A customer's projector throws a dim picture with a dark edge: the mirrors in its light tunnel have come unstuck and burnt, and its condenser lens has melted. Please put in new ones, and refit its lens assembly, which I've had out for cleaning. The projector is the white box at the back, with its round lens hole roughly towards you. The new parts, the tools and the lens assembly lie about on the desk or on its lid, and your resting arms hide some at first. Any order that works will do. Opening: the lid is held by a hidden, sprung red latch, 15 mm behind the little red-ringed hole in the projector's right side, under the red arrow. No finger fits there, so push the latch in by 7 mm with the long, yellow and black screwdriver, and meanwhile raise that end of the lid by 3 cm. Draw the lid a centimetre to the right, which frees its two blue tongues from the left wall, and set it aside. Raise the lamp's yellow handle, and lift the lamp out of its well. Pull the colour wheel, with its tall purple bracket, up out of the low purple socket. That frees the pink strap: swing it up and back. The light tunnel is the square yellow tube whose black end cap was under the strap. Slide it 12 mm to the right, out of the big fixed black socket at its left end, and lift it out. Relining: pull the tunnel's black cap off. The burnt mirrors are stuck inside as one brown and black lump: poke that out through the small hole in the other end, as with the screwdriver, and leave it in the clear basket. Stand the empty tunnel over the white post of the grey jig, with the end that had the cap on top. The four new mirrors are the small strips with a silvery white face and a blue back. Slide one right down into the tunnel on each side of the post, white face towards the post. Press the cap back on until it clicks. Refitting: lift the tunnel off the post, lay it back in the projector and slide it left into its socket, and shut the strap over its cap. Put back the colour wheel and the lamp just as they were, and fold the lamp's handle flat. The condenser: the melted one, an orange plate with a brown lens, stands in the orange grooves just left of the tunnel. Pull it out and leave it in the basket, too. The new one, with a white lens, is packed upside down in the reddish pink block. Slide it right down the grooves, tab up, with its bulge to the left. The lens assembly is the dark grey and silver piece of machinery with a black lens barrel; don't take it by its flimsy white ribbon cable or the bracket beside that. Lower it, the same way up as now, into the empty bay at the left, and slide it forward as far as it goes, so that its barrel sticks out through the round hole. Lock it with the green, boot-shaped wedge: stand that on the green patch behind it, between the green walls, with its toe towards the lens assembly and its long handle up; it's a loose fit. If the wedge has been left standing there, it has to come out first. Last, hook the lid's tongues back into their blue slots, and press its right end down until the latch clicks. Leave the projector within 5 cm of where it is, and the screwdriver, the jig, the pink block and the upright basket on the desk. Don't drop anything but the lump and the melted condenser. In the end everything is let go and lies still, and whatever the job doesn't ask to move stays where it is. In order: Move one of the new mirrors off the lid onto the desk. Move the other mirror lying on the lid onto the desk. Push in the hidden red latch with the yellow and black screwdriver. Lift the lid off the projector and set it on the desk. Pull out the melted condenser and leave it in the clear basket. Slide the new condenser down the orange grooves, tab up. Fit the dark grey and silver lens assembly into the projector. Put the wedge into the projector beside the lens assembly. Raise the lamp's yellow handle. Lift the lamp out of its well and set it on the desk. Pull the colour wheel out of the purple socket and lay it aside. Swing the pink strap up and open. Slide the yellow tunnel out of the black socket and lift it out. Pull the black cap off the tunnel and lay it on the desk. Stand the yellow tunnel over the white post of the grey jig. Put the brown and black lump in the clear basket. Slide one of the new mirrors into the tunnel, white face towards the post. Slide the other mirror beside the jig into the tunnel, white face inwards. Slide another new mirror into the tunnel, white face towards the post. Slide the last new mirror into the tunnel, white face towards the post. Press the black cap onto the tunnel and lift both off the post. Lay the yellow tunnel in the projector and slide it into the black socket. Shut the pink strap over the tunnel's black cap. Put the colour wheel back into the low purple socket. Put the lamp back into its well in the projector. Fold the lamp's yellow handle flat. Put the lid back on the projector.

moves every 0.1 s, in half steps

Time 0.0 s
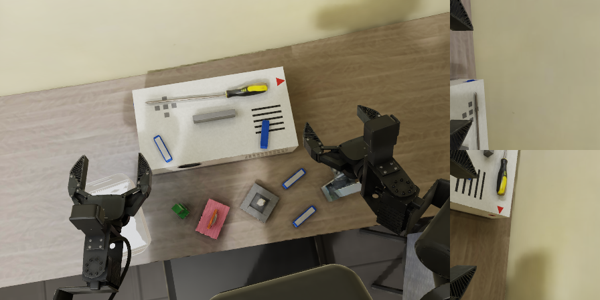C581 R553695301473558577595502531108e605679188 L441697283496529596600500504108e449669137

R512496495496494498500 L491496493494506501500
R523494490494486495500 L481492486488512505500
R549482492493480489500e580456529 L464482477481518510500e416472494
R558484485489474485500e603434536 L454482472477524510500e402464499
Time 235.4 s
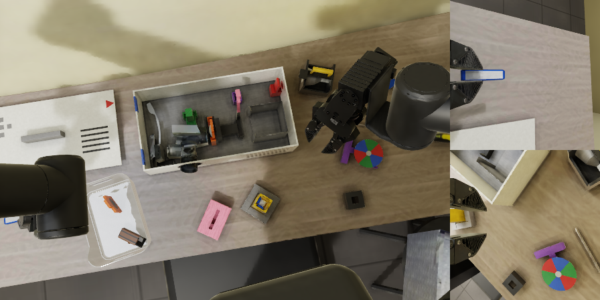C581 R552711285494598479575491434032e623614261 L385723246445582485484507598016e410596243

R521502516511502489500 L539472510501506488490
R521506516511502489500e489470511 L539474510499506490490e515458493
R528508525513504485500e483462514 L556472505497506484490e517452491
R537506532516504481500 L565464510498508482490
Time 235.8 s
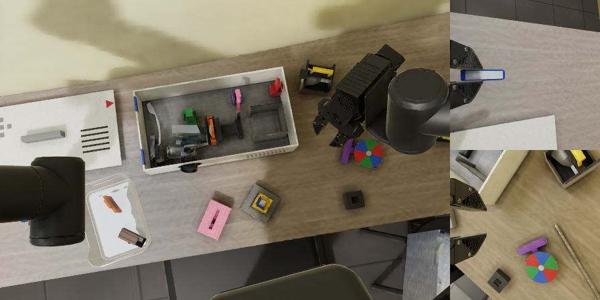C581 R557712290503599489572490431032e621610262 L396718247454588485489510599016e412587241

R522504522511502489500 L539474508499506490490
R521508516511502491500e483470510 L541478508501506490490
R530512525515504485500e474462518 L558476505499508484490
R539510530518504482500 L569470510498508480490
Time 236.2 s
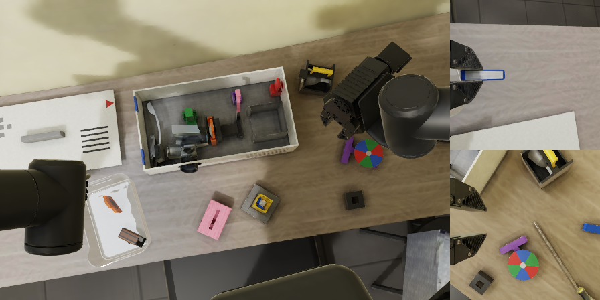C581 R563713295512599498569491428032e617605265 L407714247463592486494513599016e413580237

R524508520511502489500 L543480508499504488490
R523512516509502489500e470472517 L543482510501506488490
R530516527515502485500e455466526 L560480505500508482490
R539514534518502482500 L569476510498508480490
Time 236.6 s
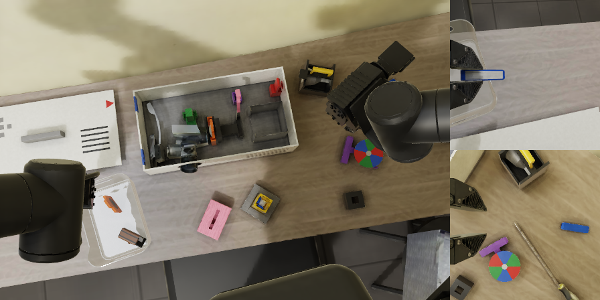C581 R568716300520598508567492426032e611601268 L418710248473595486500515599016e412576233

R527512516509502487500 L543482508499504488490
R523516516511502489500e458486522 L545484510501506488490
R530522525515504485500e445484527 L562484506498508482490
R539522532518504482500 L574482509498508478490
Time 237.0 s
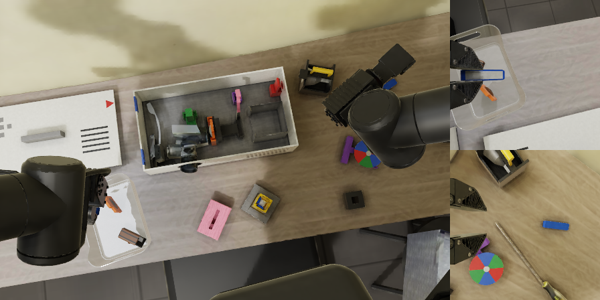C581 R572718304528595515564493424032e604599272 L428708249482597485506517598016e412573231

R524516518509502487500 L545488508501504488490
R525522514509502489500e452502522 L546488506499506488490
R532526527515504485500e440508525 L562488504498508482490
R539528532518504482500 L574486509498508478490
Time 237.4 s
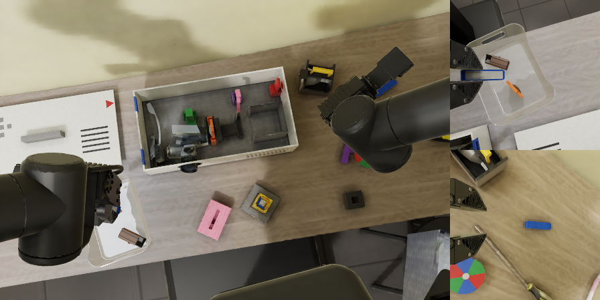C581 R579723310538589525561496421032e594601277 L442705249495599484513517598016e411573229

R525522516509504487500 L546490506499506488490
R525528512509504489500 L546494506499506488490
R530532525515504485500 L562494504498506482490
R534540525516504483500e448550517 L574492507498506478490
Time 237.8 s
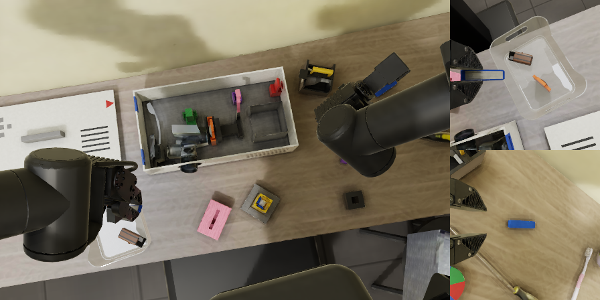C581 R585728314548582531558498419032e588608280 L453704250506598482520516597016e410574229

R519528514509502489500e459530512 L548494504499504486490
R522526520509502487500 L548496504497506486490
R532536527513504485500 L564496504496508482490
R536548525516504483500 L574498507498508480490e508514523
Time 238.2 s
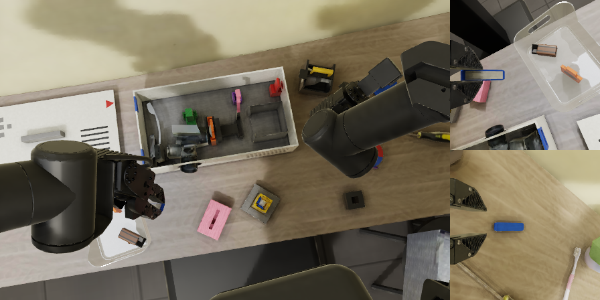C581 R590734320556574537556500417032e581617281 L465703251517596480527515595016e410577231

R525534512511502489500 L548498502499504488490
R508518501 L548500502497504488490
R500504502 L564500506498506482490
R498500504 L574502505496508478490
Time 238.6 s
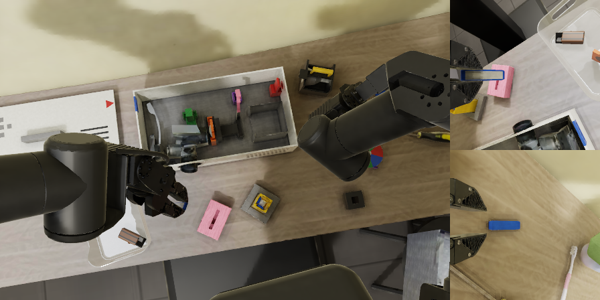C581 R592737320559571539555500417032e579623281 L477702252528593477532513594016e411580235

L548502502497506486490
L548504504499506488490
Re490496501 L564502504497508484490
Re490496501 L574504505496508480490
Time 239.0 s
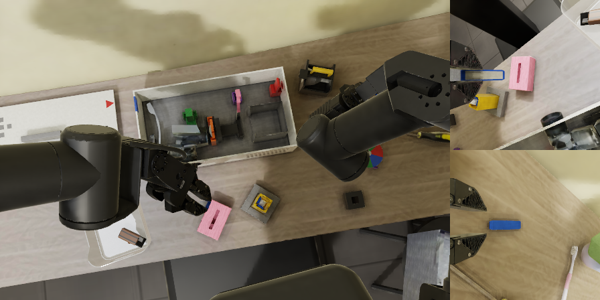C581 R592737320558571539555500417032e578623281 L489703252537589474538511592016e413585240

R500498504 L548504502497506486490
L548506502499506486490
L564506504498506482490
L574506503496508480490
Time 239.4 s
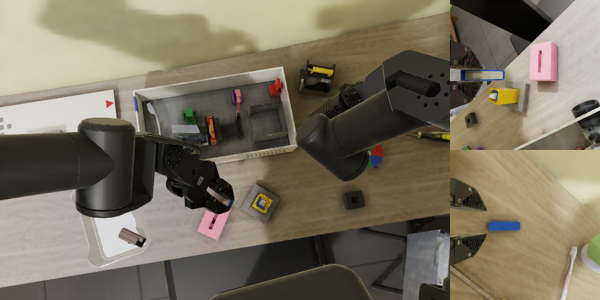C581 R592737320558571539555501417032e578623281 L501704253547583470543508590016e415591245

L548506504497506488490
L548506504499506486490
L556506503499506484490
L558508501497506484490
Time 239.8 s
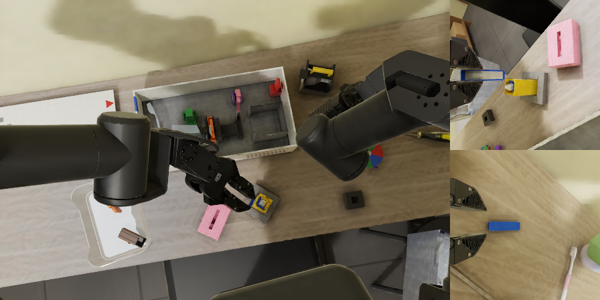C581 R592737320558571540556501417032e578623282 L512705253554577467548504588016e418597250

L548508502497506488490
L532506503499502492490
L522510502499502494490
L520514502
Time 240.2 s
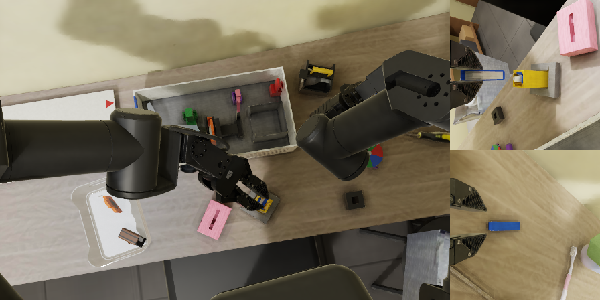C581 R592737320558571540556501417032e578623282 L518706254558574465550502587016e420603253

L518514500498502496490
L516510499
L512510501500502496490
L514508501
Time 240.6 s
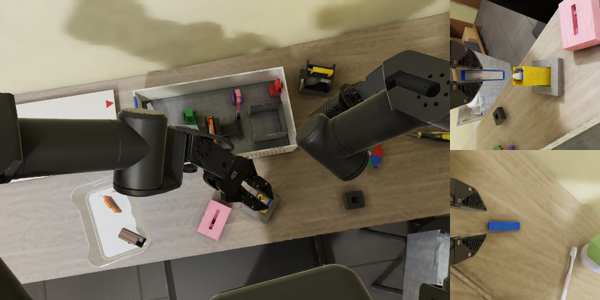C581 R592737320558571540556501417032e578623282 L520708254559572464551501586016e422606254

L512510503500500496490
L512508501
L508506501
L504502500
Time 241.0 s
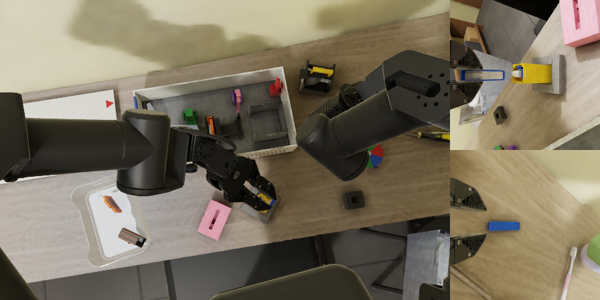C581 R592737321558571540556501417032e578623282 L522710254561571464551500586016e423608255

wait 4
L500504502
L496508500
L494512497500500498490
L494514495
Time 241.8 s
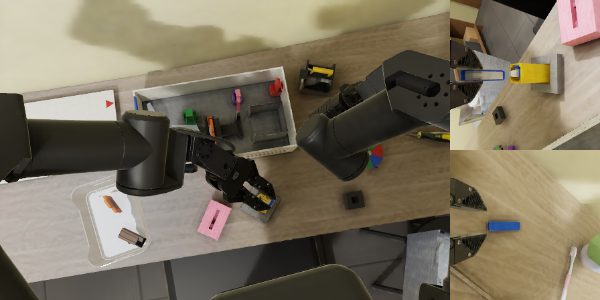C581 R592737321558571540556501417032e578623282 L521711254561571464552499586016e422609255

L494514497502498498490
L496512500
L498514498
L500514500
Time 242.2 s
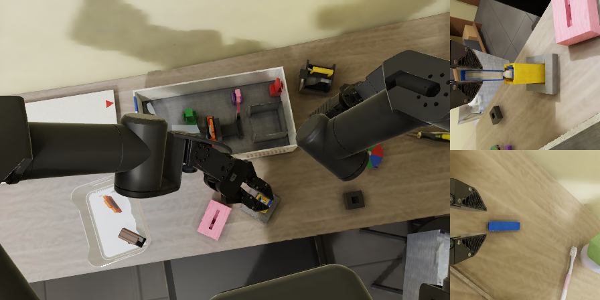C581 R592737321558571540556501417032e578623282 L521714254562571465551498586016e422611255

L500516498
L500516498
L500516498
L500516500
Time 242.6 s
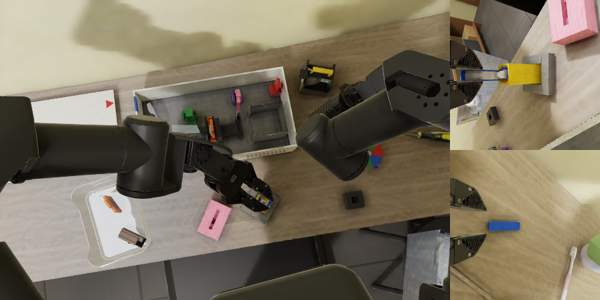C581 R592737321558571540556501417032e578623282 L521717253562570465551498586016e423613255

L500516500
L500516498
L500514498
L500514500
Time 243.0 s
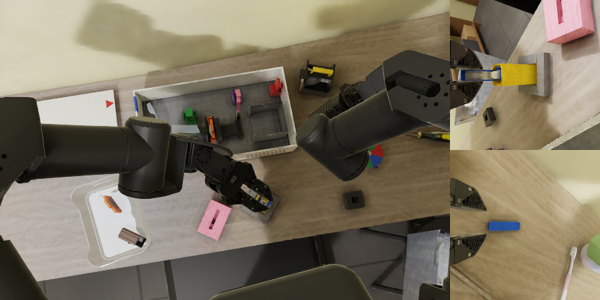C581 R592737321558571540556501417032e578623282 L521720253562571465551498586016e423615256

L500514500
L500516500
L500516500
L500516500
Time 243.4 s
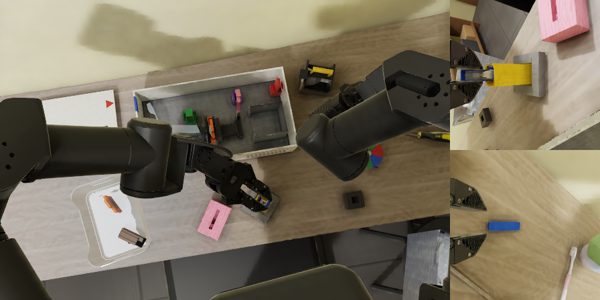C581 R592737321558571540556501417032e578623282 L521723253562570465551498586016e424617256

L500516500
L500516500
L500514500
L500508500
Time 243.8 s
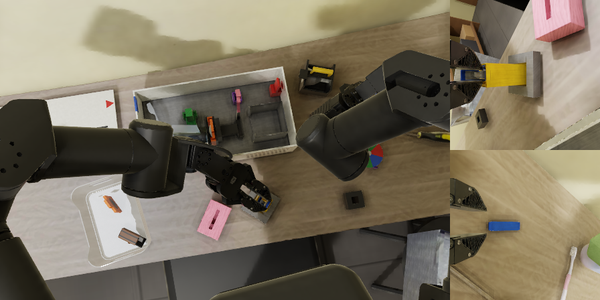C581 R592737321558571540556501417032e578623281 L521725253562570465551498586016e425619257

hold
hold
hold
L500500500
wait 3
R509504507 L500500500500500500514
R517508512 L500500500500500500510
R532512519 L494492503500500500508
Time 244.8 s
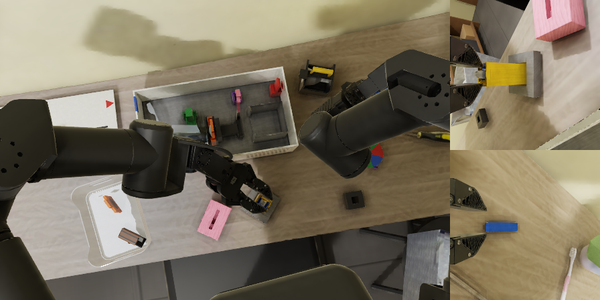C581 R593738322558571540556501417032e579623281 L521725253562570465551498586024e424619256

R538518522 L488484505
R540524520 L481472510
R535524517 L479468510
R523518508 L485476509
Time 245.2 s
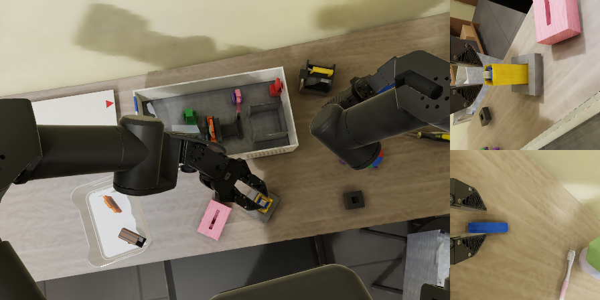C581 R600742327558571540556501417032e581625281 L518721255562571465551498586025e422616255

R514510503 L489478505
R506508503 L492476503
R506508503 L494476503
R506506501 L496480502
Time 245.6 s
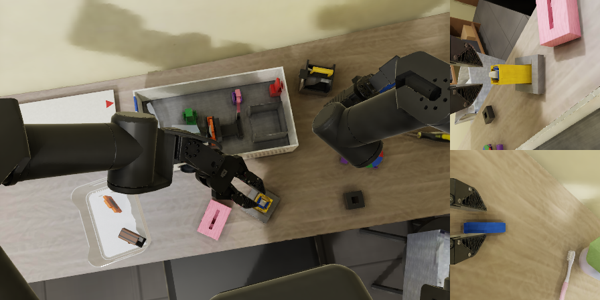C581 R601743327558571540555501417032e581626281 L516717256562571465551498586025e420613254

R506506499 L494484501
R506506501 L494484503
R506506501 L496484502
R504506500 L496482502
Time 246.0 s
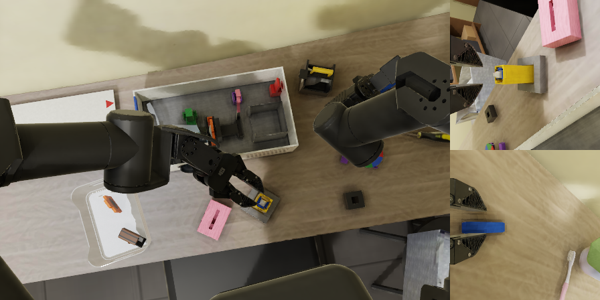C581 R602744328558571540555501417032e582627280 L515715257562571465551498586025e419611253

R504504498 L498488500
R502504498 L500494500
L500496498
L500496498
L500496498
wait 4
R500504498
R500508500
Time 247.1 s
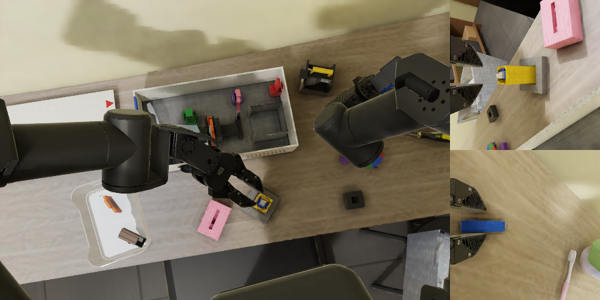C581 R603745328559571539555500417032e582627280 L515713257562570465551498586025e418610253

R500510500
R498508500
R496510500
R500500500
